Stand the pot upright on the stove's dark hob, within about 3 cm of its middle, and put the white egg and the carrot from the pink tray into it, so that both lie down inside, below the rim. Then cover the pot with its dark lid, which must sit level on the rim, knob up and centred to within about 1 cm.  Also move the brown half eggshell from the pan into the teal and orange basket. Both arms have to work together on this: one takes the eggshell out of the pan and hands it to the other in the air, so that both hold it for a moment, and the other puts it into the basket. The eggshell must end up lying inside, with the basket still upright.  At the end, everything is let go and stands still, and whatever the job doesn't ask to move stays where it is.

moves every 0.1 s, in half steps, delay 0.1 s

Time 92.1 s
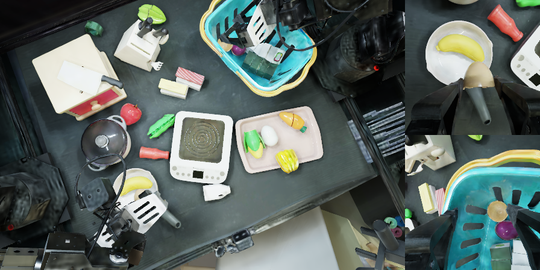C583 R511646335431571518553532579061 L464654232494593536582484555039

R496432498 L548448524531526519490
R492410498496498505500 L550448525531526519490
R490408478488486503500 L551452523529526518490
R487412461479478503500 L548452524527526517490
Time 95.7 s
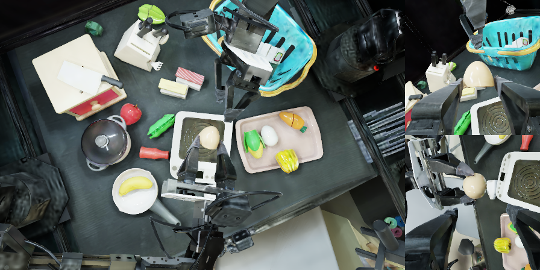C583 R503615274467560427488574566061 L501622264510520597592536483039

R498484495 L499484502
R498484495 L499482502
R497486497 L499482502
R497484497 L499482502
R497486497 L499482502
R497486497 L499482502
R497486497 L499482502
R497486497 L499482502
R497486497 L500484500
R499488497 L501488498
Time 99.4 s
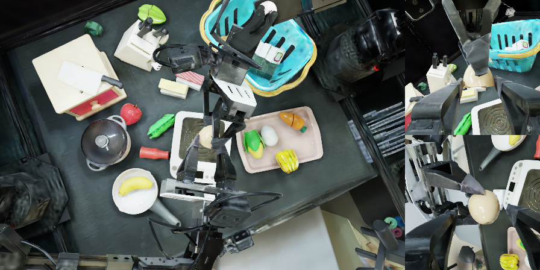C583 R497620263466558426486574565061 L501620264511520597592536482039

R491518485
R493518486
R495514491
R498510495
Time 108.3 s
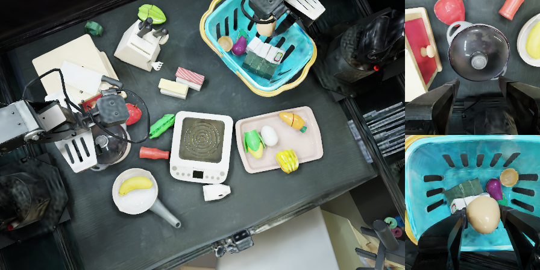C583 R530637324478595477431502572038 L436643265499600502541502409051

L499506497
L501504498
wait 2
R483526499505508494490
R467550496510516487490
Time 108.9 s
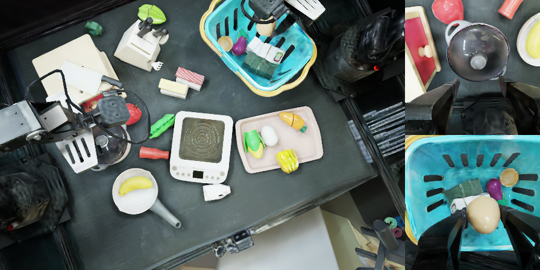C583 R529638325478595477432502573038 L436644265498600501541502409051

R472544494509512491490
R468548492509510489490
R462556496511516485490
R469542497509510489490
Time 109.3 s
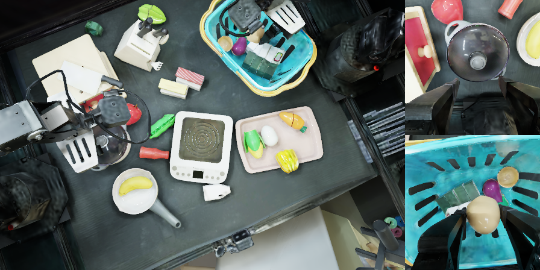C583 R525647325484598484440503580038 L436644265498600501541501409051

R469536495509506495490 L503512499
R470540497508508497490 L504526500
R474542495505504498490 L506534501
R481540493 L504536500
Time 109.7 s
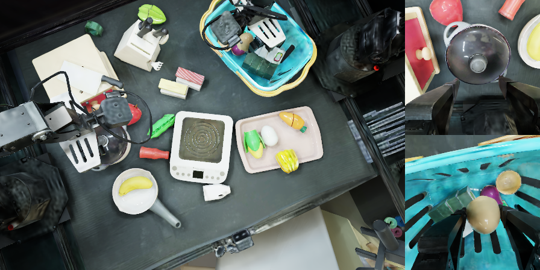C583 R520656325489599490445502583038 L436647265498600501541501409051

R489524495 L504522500
R494524495 L501520498
R496528494 L501520498
R497528492 L501522498
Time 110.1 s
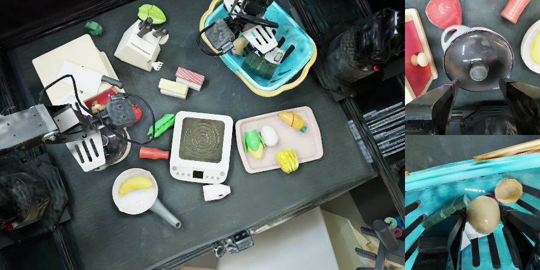C583 R518661324489599491445502584038 L437652265498600500541501409051

R499518493 L501514498
R499514493 L501512498
R499516493 L501512498
R499518493 L501512498
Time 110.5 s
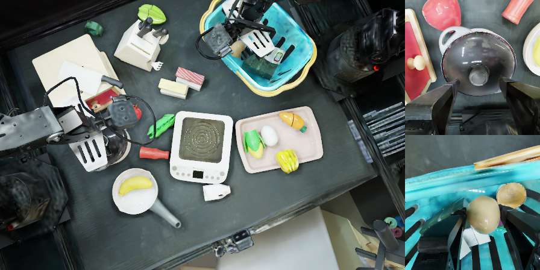C583 R518664324489599491445502584038 L437654265498600500541501409051

R499518493 L501512498
R501518494 L500514500
R501514494 L500510500
R501508494 L501506498
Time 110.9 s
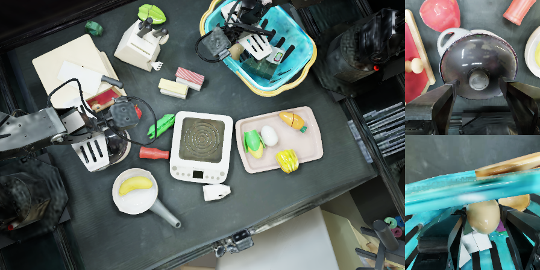C583 R517667324489599491445502584038 L437656265498600500541501409051

R502502495
R502502496
R502502496
R502500496
R502500496
R502500496
R502500496
R502500496
R502500496
hold
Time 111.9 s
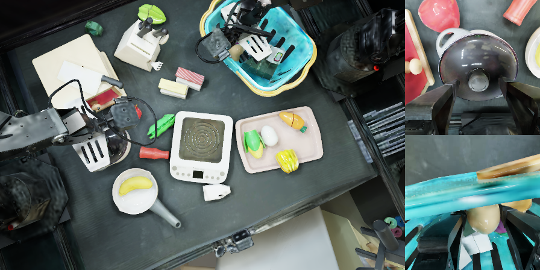C583 R517667323489599491445502584038 L437657265498600500541501409050

hold
hold
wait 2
R500500500502500501514 L500498500500500500460
R500500500502500501510 L500498500500500500460
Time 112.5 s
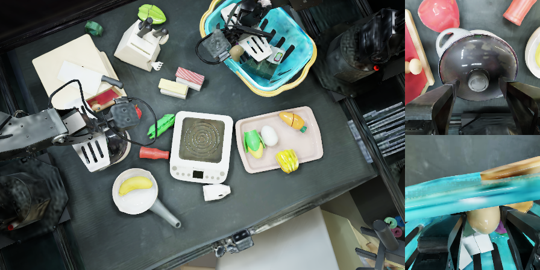C583 R518667323489599491445502583038 L437657265498600500541501409044

R498498499499500502508 L499498502500500500464
L499498502500500500476
L500498500500500500476
L500498500500500500476
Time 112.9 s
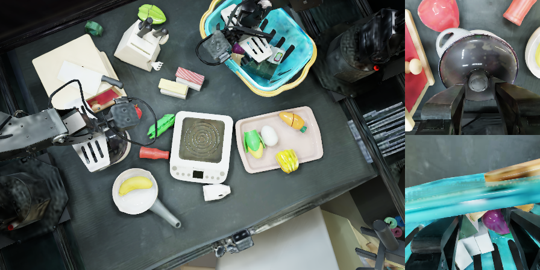C583 R518668323489599491444501583047 L437657265498600500541501409026

R502478505 L499486502
R506456505 L499472502
R509426509 L502450496
R507406514 L508430497
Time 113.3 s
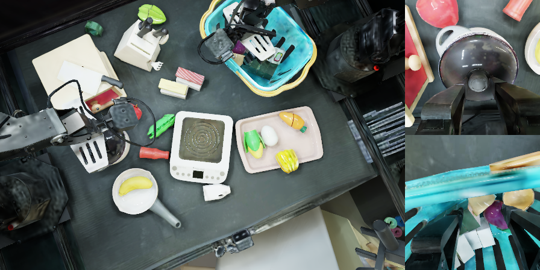C583 R519664323490599490444502583047 L436655264496600499541501409026

R506396516 L511428467
R506392516 L512432440
R496404500498500505500 L513446423
R484414486496496509500 L514458421
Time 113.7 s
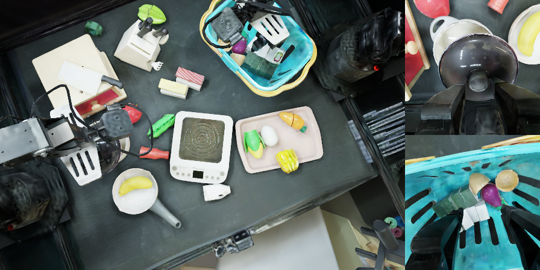C583 R521647324489599490443502582047 L436645257496600500541501409026

R482432483496494509500 L511470437
R468448463493490510500 L510476439
R457458445490488513500 L508480433
R456466442490486513500 L508484435
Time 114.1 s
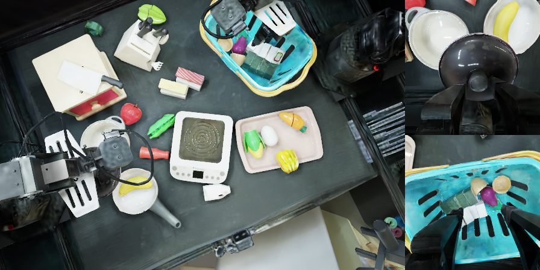C583 R518637320485598486440502580047 L438641245497600501541502409026

R451472438490486513492 L507486433
R446476436492486514492 L506488428
R450480437492488512495 L506490434
R448482436491488511500 L507490433
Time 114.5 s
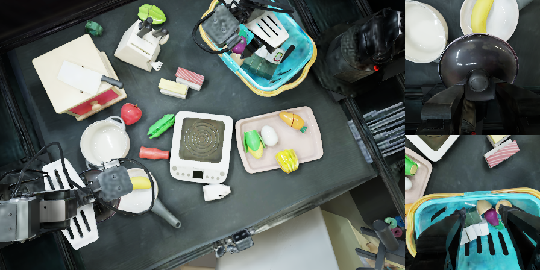C583 R511633309480596480434502575040 L439640232497600501541502409026

R446482436490488513500 L510488430
R449484439490488513500 L511486432
R449486435490486513500 L512486431
R445486433490486513500 L513488429
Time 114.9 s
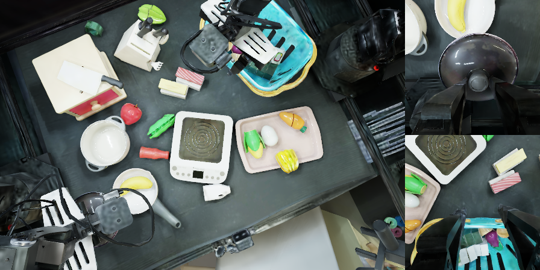C583 R503631299476593473428502570040 L439639220497600501541502409026

R449486435490488513500 L513488433
R449486435490488513500 L509490460
R446488431489486515500 L507492484
R450488437490488513500 L508492497
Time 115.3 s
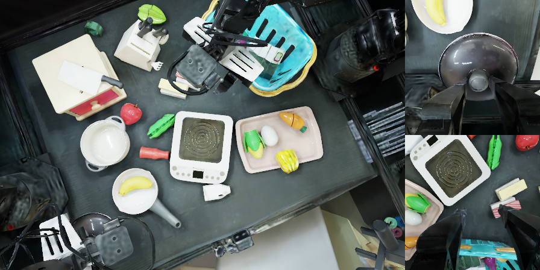C583 R496630288472590466423500563040 L440639210497600501540502408026

R449488433490488513500 L507492499
R446488431489488515500 L509492500
R450492435490488513500 L509492500
R452494436490488513500 L509492500
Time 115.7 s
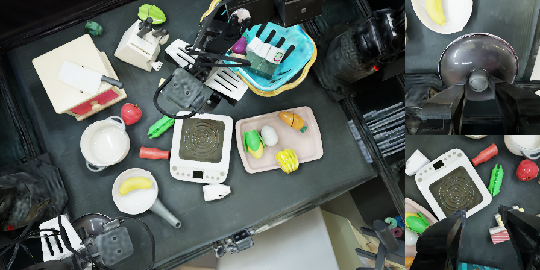C583 R488630277469586459418498557040 L440639210497600501540502408026

R456494442491490511500 L509492500
R460492449491492511500 L509492500
R465492456493492510500 L509492500
R473488468494494508500 L509492500
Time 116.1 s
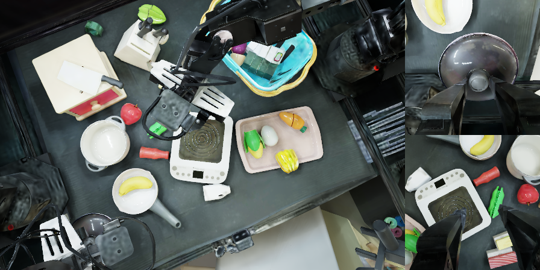C583 R482631268468582453415496552040 L440638210497600501540502408026

R481496478495496506500 L504494500
R485500484496498505500 L502496501
R489504486
R491506487
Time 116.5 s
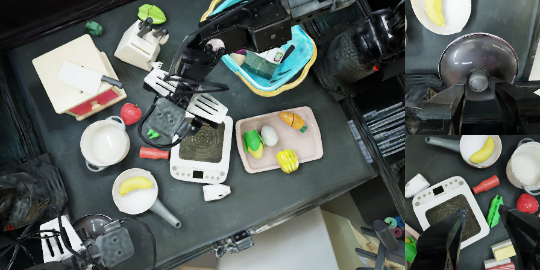C583 R480632265467581451414495550040 L441638210498600500540501408026

R491506487496500505500
R492508488
R494512489
R497506492
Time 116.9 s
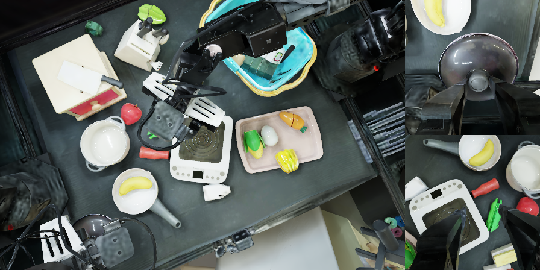C583 R478634264466580450414494550040 L441638210498600500540501408026

R499502493
R501498494
R501498494
R501498494
R500498496
R500498496
R500496496
R500496496
R500496496
R500496496
R500496496
hold
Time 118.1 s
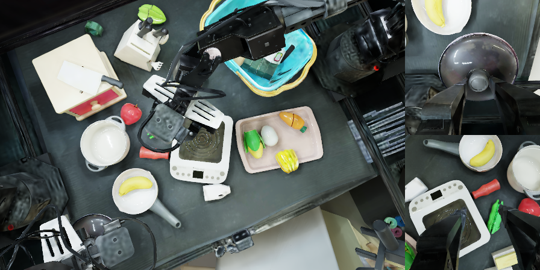C583 R478635263466579450414495550040 L441638210498600500540501409026

hold
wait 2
R482506496502496501500
R466516493
R443524489503494499500
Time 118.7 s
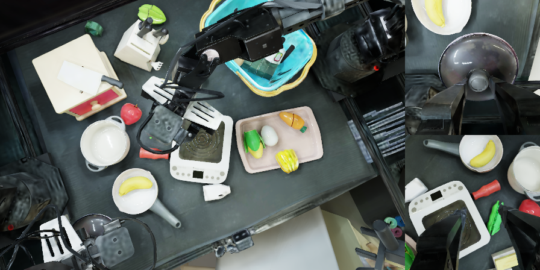C583 R477636262467580449413495549040 L441638210498600500540501409026

R431530488503494499500
R448518494
R445518495504498502500
R434520494504496502500
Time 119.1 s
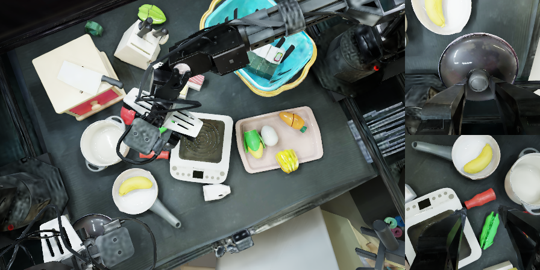C583 R468642259470581449411495546040 L441638210498600500540501409026

R447514496
R444516497503498499500
R433518498504498502500
R446516502
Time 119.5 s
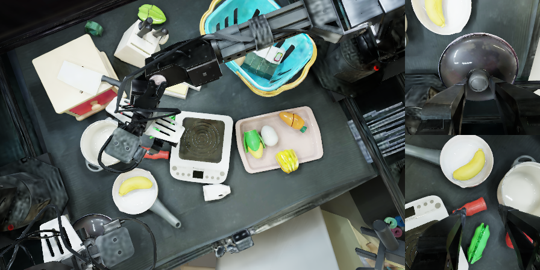C583 R459647256472582450410495542040 L441638210498600500540501409026

R446518502502500501500
R437524498503498499500
R450516504
R464514508
